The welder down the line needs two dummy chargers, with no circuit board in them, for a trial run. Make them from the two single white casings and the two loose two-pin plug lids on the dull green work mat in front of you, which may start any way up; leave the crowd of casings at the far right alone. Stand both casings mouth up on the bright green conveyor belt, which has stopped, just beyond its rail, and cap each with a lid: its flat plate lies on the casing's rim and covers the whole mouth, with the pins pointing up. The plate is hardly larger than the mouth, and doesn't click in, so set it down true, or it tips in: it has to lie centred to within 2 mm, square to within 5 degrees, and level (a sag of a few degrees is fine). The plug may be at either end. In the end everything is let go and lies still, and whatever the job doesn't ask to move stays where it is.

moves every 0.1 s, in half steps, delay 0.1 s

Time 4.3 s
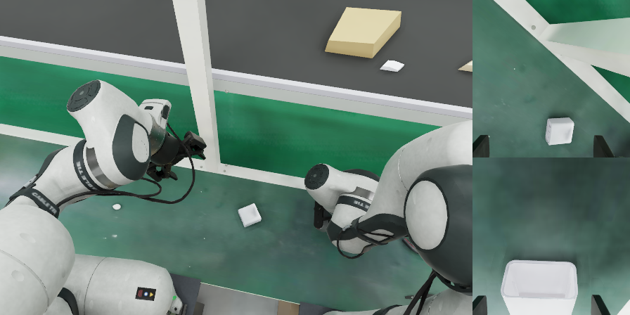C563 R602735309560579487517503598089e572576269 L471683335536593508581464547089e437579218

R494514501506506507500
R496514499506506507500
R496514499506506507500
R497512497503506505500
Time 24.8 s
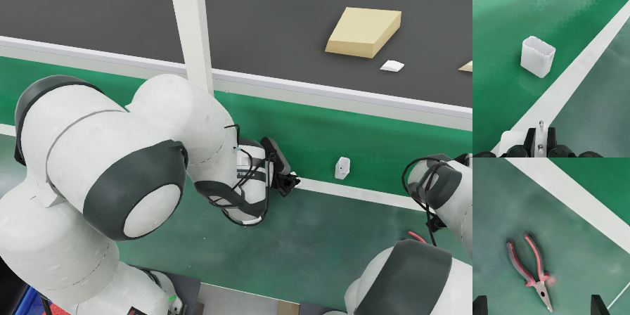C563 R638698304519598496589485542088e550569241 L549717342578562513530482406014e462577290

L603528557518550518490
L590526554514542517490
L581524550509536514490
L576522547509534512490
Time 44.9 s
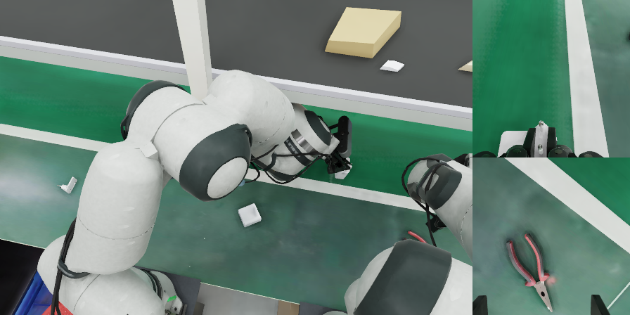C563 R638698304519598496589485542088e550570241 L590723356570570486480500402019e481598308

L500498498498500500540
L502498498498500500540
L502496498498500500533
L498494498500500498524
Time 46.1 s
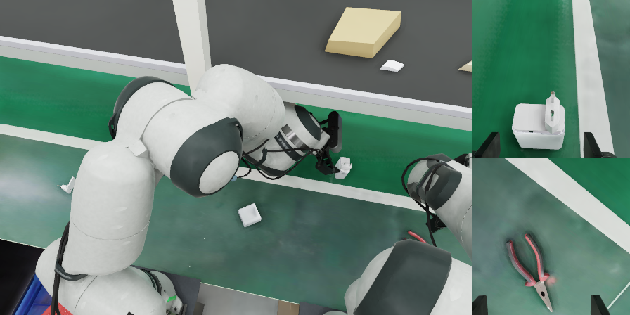C563 R638698304519598496589485542088e550570241 L582722359569571487483498401075e478596308

L455478489501506496500
L472480486502506498500
L484482485502506498500
L493482485501506496500
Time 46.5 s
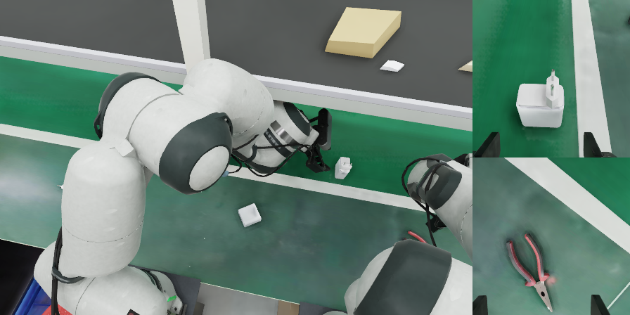C563 R638698304519598496589485542088e550570241 L575721360569571487483498401075e474593308

L495482487501506496500
L497484488501506496500
L497484488501506496500
L496486493501506496500
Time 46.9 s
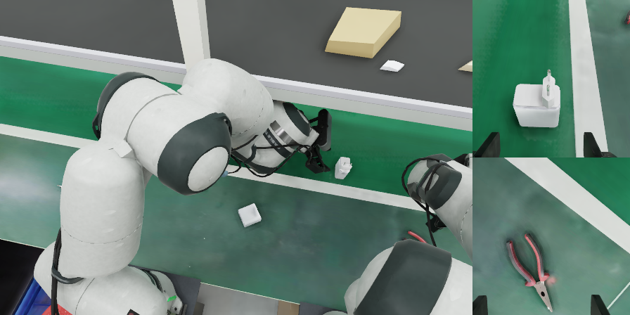C563 R638698304519598496589485542088e550570241 L575720359569571486482498402075e474592307

L495488497
L498494498
hold
hold
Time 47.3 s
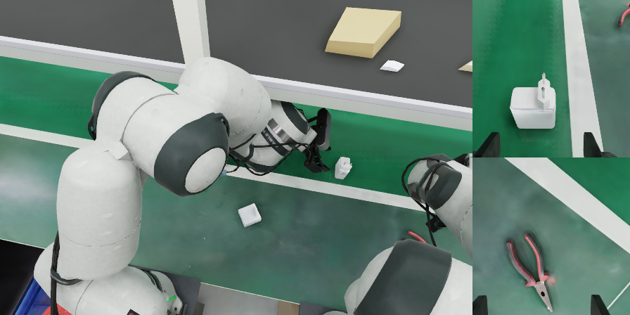C563 R638698304519598496589485542088e550570241 L574718359570570485479499402075e473591306

hold
hold
L504502501
hold
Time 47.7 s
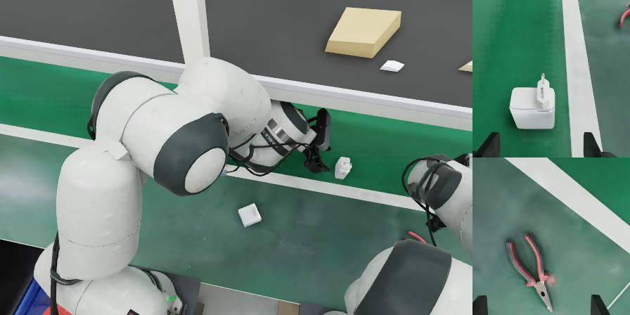C563 R638698304519598496589485542088e550570241 L574718358570570485480499402075e473591306

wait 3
L501502504
L501502504
L501502504
L501502504
L501502504
L501502504
hold
L494506491497496503514
L484508481495496503514
L456518448486490509513
L431526417478486513500
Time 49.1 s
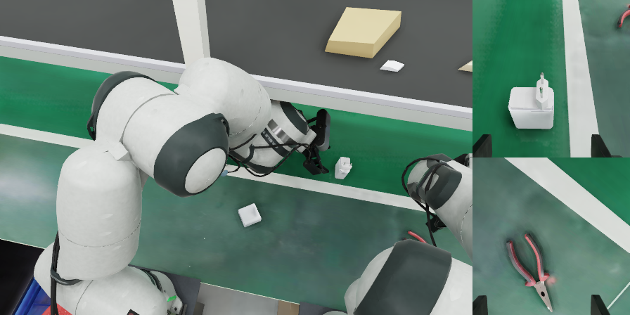C563 R638698304519598496589485542088e550570241 L574719358570570484481498402087e473591306

L402524388472482521500
L381516370469478525500
L370496363471478535500
L361482363472478541500
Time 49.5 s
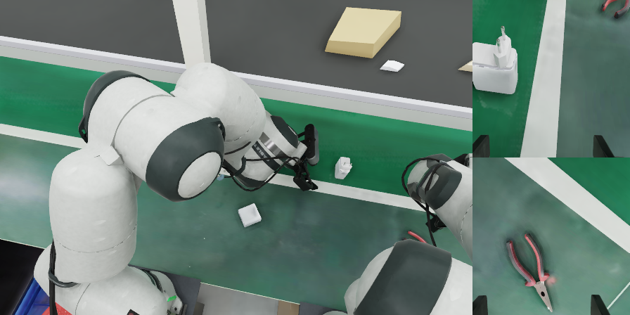C563 R638698304519598496589485542088e550570241 L563726344565573480489483402089e471587302

L361466373478480550500
L360456385482482557500
L369450408489484564500
L375448427496486566500
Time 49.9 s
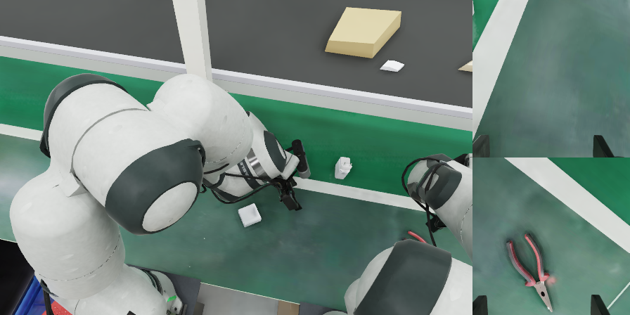C563 R638698304519598496589485542088e550570241 L546724327549583474503468405089e466578291

L386454447500486567500
L394462458503486569500
L397478471506486572500
L400492483510486576500
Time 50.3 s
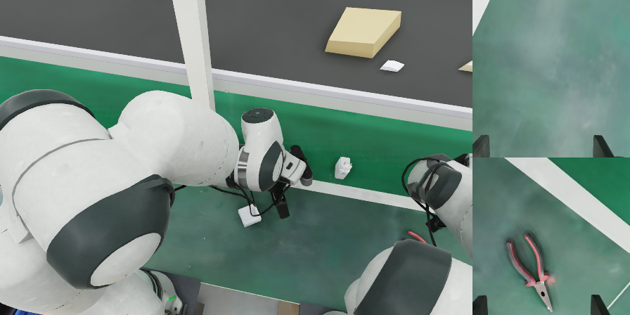C563 R638698304519598496589485542088e550570241 L531719320520595474519471406089e460572279

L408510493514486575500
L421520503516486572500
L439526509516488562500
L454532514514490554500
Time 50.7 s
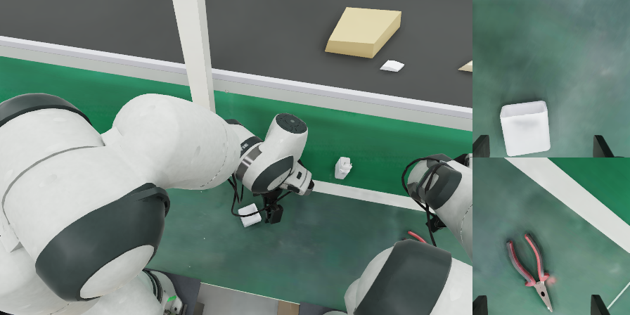C563 R638698304519598496589485542088e550570241 L517719318485597480533486407089e460572278

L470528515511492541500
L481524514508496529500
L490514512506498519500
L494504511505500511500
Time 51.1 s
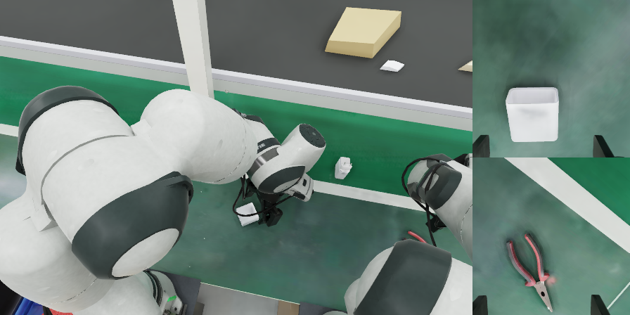C563 R638698304519598496589485542088e550570241 L512723319468593483539497408089e465575282

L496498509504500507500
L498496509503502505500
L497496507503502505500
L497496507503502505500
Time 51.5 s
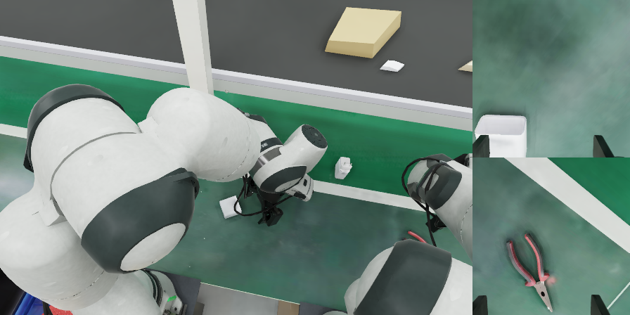C563 R638698304519598496589485542088e550570241 L512724319467593483539498408089e466575283

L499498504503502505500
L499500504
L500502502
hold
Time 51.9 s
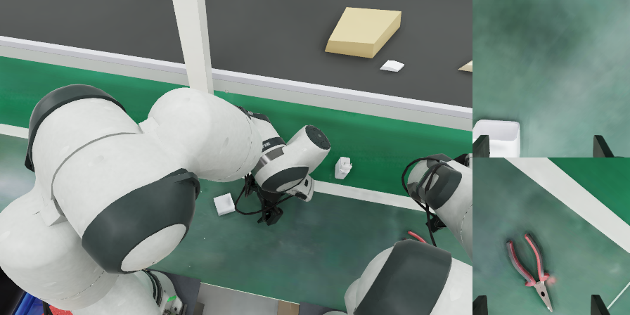C563 R638698304519598496589485542088e550570241 L512723320464592485539500408089e466576283

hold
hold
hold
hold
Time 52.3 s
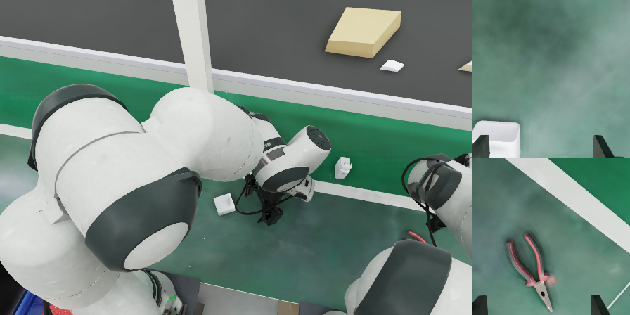C563 R638698304519598496589485542088e550570241 L512724320464592485539500408089e466576284

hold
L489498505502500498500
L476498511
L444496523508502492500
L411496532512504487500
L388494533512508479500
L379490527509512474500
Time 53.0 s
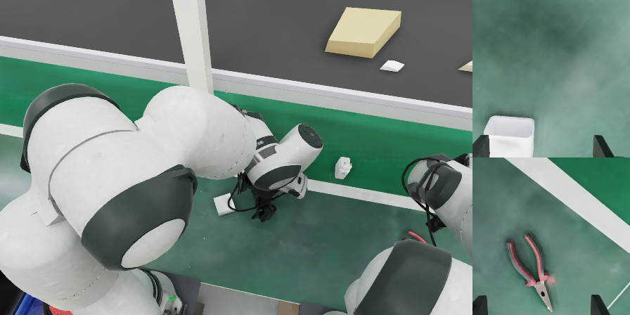C563 R638698304519598496589485542088e550570241 L506725324465593488539502408089e464575283

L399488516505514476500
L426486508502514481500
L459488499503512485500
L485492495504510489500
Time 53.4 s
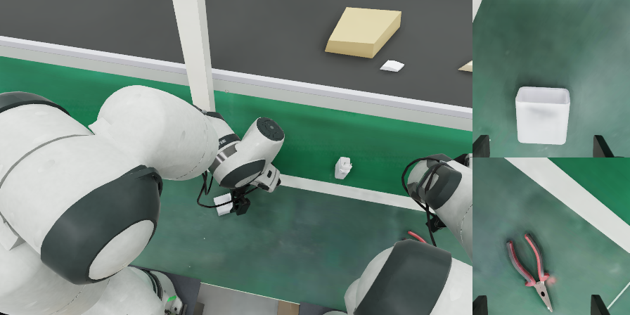C563 R638698304519598496589485542088e550570241 L491724328471595489536500407089e456571279

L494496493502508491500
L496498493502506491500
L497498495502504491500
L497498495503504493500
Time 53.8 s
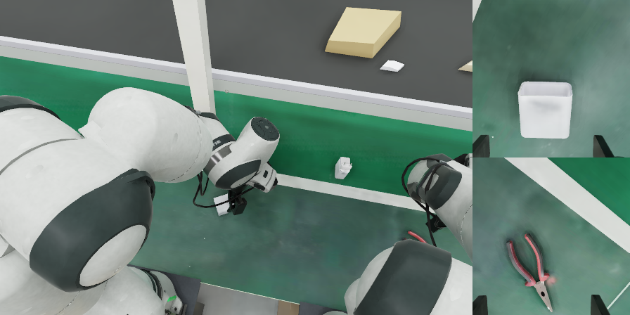C563 R638698304519598496589485542088e550570241 L490724328473596490534500406089e455571277

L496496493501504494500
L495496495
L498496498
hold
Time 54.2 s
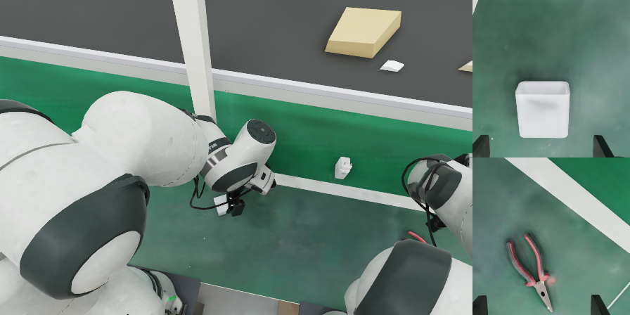C563 R638698304519598496589485542088e550570241 L490723328475596492531500405089e454570276

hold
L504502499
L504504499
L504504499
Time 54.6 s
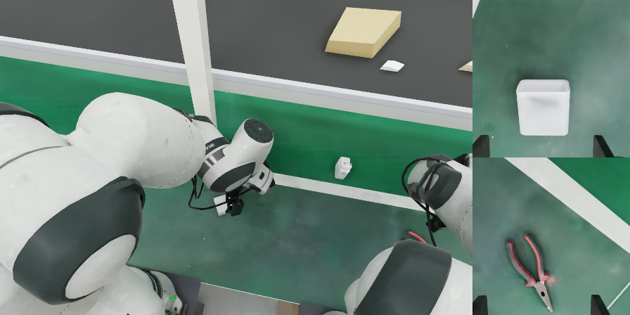C563 R638698304519598496589485542088e550570241 L490723328476597492532500405089e453570275

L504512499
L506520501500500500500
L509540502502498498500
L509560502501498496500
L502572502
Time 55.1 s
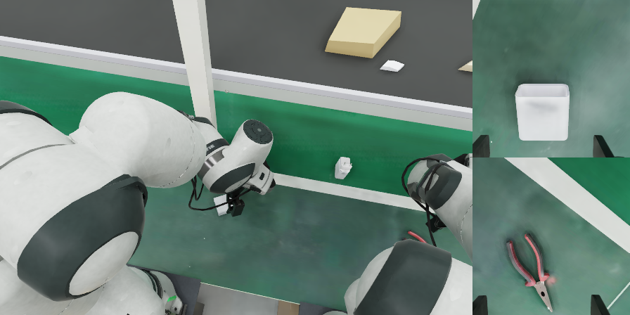C563 R638698304519598496589485542088e550570241 L491725328477597492532500405089e454570276

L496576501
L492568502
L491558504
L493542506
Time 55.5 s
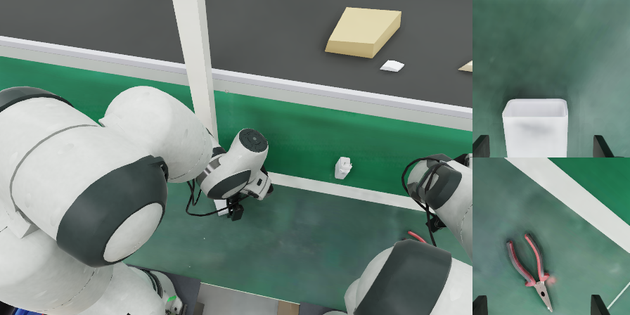C563 R638698304519598496589485542088e550570241 L491734327479597491532498405089e458573283

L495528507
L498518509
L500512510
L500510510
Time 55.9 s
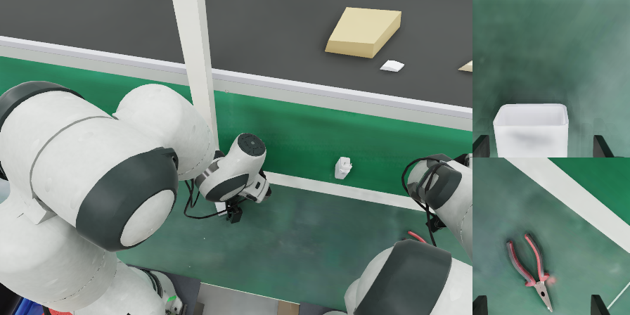C563 R638698304519598496589485542088e550570241 L490737326479597491532498405089e460574286

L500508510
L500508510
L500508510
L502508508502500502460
